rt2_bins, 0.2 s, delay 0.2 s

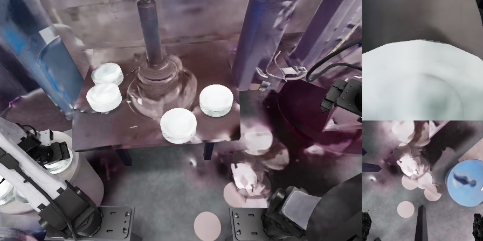R 195 -381 187, 28 -22 -93, -61 -79 0, 94. L 245 496 -153, 29 15 -95, 43 -90 -1, 86. Camera -82 -9 561, 58 2 -81, 2 -100 -2

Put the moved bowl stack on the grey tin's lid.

0 128 128 128 128 128 128 0 128 128 128 128 128 128 52
